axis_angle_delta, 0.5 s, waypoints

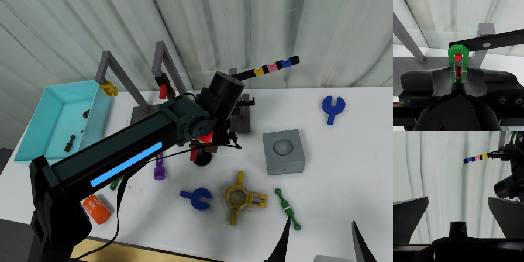R 249 -247 264, 100 3 -6, -3 100 0, 85. L 556 -25 163, 74 13 -66, 16 -99 -2, 28. Camera 165 -189 705, 45 32 -84, 20 -95 -26

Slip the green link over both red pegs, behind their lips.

right position: 0.0 0.0 0.0
left position: 0.1 0.0 -0.2; rotation: 0.12 -0.99 -0.02 4.2; gripper: 0.0
